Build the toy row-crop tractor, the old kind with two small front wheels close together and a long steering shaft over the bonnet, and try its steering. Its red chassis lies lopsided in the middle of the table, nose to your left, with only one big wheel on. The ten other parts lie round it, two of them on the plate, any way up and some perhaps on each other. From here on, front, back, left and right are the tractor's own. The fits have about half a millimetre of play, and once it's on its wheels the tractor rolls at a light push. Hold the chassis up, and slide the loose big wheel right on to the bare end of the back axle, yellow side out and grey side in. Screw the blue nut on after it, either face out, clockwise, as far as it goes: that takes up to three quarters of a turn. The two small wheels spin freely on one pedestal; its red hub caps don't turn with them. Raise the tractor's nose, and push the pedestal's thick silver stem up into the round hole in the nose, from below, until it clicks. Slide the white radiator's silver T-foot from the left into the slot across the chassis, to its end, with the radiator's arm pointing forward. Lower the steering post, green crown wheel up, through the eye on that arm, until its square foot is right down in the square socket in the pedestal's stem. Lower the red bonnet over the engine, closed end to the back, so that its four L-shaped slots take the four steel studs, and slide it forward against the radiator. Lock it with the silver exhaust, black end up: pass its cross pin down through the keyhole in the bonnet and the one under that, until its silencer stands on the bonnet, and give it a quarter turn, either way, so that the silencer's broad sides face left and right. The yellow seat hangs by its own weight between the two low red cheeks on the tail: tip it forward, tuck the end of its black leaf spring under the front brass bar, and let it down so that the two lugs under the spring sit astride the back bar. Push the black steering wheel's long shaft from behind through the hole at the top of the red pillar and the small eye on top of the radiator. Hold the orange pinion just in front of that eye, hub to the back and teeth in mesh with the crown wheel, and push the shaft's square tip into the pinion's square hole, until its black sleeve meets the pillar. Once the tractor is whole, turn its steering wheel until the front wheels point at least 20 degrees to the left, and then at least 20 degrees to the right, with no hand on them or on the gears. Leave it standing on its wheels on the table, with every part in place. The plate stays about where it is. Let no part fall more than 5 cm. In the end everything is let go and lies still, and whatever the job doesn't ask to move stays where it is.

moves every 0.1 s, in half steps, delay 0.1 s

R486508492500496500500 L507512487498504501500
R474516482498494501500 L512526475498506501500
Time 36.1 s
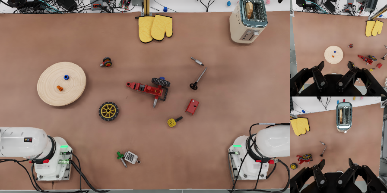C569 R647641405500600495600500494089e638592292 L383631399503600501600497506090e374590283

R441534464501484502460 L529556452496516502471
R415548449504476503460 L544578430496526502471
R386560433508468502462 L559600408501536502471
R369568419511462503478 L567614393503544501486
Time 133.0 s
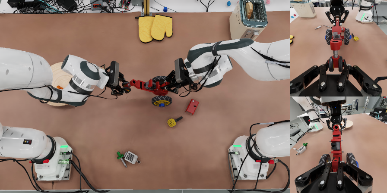C569 R520725349424565497500505600017e620595297 L475728349566575499500499400055e388592288

L504506498
L502506499
L502506499
L502506499
L502506499
L502506499
L503506501
L503506501
L503504501
L502502504
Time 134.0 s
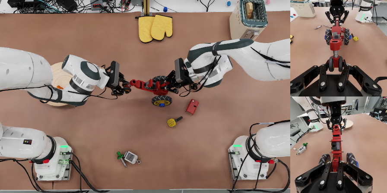C569 R521725349424565497500505600017e620595297 L476728348566575499500498400055e388592288

hold
hold
hold
hold
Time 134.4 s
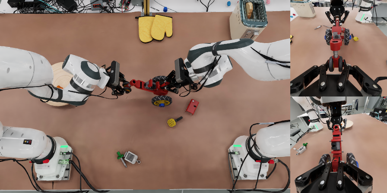C569 R520725349424565497500505600017e620595297 L476728349566575498500498400055e388593289

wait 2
L500498500
hold
L503496501
L503494501
L504492500
L504492500
L504490500
L506490499
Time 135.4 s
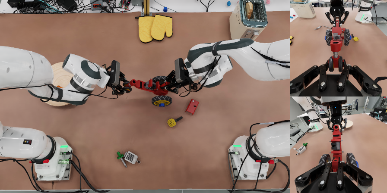C569 R521725349424565497501505600017e620595297 L476727349566575498499498400055e388593289

L505490497
L505488497
L505490497
L505490497
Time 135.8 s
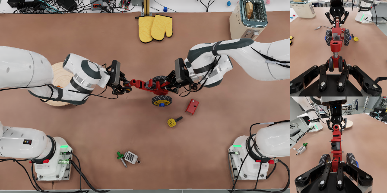C569 R521725350424565497501505600017e620595297 L477727349566575498499498400055e388593289

L505490497
L505490497
L504490498
L502490499
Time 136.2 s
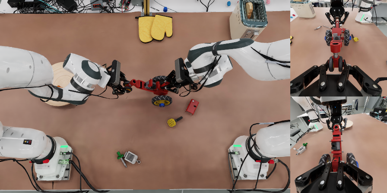C569 R521725350424565497501505600017e620595297 L477727349566575498500498400055e388593289

L502492499
L502492499
L500492500
L499494498
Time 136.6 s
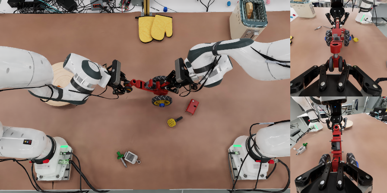C569 R521725350424565497501505600017e620595297 L478727349566575498500498400055e388592289

L496498497
L495500498
L493502499
L495504498
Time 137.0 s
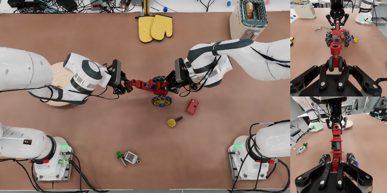C569 R521725349424565497501505600017e620595297 L478726349566575499500498400055e388592288

L495504498
L495504498
L493502499
L493500499500500504490
L496496500
L500492500
L503490501
L507488501
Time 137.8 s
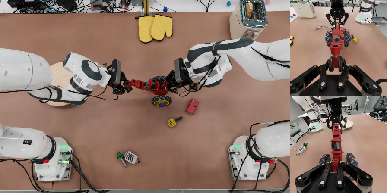C569 R520724349424565497500505600017e620595297 L477725349565576499500498400055e388592287

L509488500
L512486500
R503502501 L513484500
R503502501 L514484501
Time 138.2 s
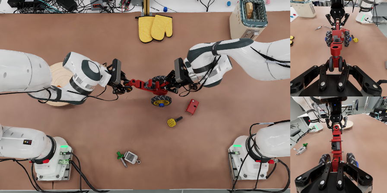C569 R520724349424565497500505600017e620595297 L478724349565576499501498400055e388592285

R503502501 L512486500
R504502503 L512490500
R504502503 L510492501
R504502503 L508494502
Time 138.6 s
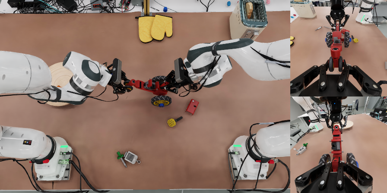C569 R520724349424565497500505600017e620595297 L478723349565576499501498400055e388591284

R504502503 L508494502
R504502503 L508494502
R504502503 L508494502
R504502503 L507496501
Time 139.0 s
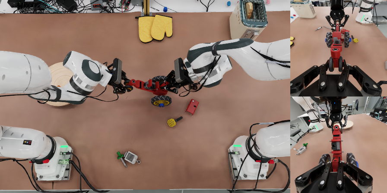C569 R520724349424565497500505600017e620595297 L478723349564576499500498400055e388591284

R503502501 L507498501
R503502501 L504498500
R503502501 L504498500
L504498500
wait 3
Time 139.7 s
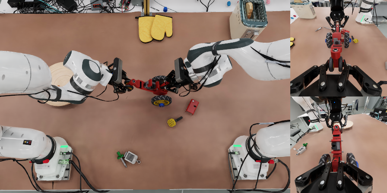C569 R520724350424565497500505600017e620595297 L479722349565576499500499400055e388591284

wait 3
L501500497
L502498499498500501490
L502498499
L504496500
L504496500
L503494501
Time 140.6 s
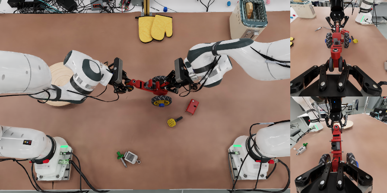C569 R520725349424565497500505600017e620595297 L479722349565576498500498400055e388591284

L503496501
L503496501
L503496501
L503496501
L503496501
L503496501
L503496501
L503496501
L503496501
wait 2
L502498499500500500516
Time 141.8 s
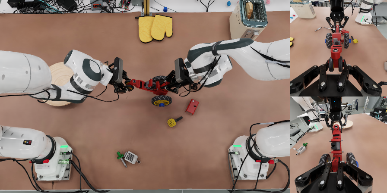C569 R521725350424565497500505600017e620595297 L480722349564576498500498400055e388591284

L500498500500500500516
L500498500500500500516
L497500499501500502511
R495494498 L490508499
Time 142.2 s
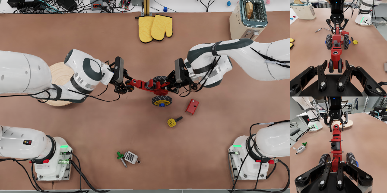C569 R521725350425566497501505600017e620595297 L481720349565576498500498400070e388591284

R494492501 L485514497
R495492503 L485516497
R495492503 L486514499
R495492503 L487510500
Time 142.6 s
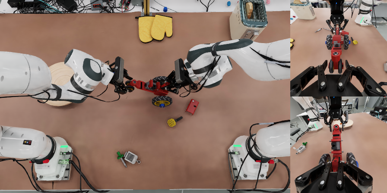C569 R521726349425566497501505600017e620595297 L481720349565576498499498400070e388591283

R495492503 L491506505
R495492503 L494504506
R497494504 L498502505
R499496503
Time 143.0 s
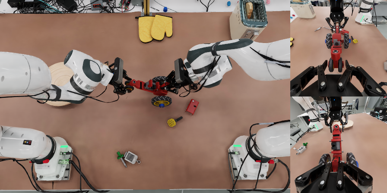C569 R520725349425566497500505600017e620595297 L480721349564577498500498400070e388591283

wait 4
L497496504
L492490507502498499500
L478470510
L470450512504498500500
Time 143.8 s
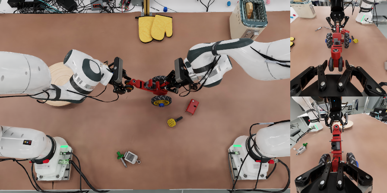C569 R520725350424565497500505600017e620595297 L479721350564577499500498400070e388591282

L456420508
L448398501
L445394491
L447402483499500498500
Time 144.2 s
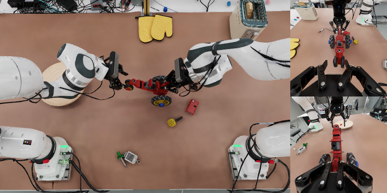C569 R520725350424565497501505600017e620595297 L475712353564577500500500400070e386590274

L459430475
L469456472496500500500
L481478478
L490490485
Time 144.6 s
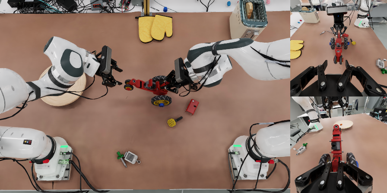C569 R520725350424565497501505600017e620595297 L470701351564577500501500400070e384590259

L493496492
L494496494
L494496494
L495496496
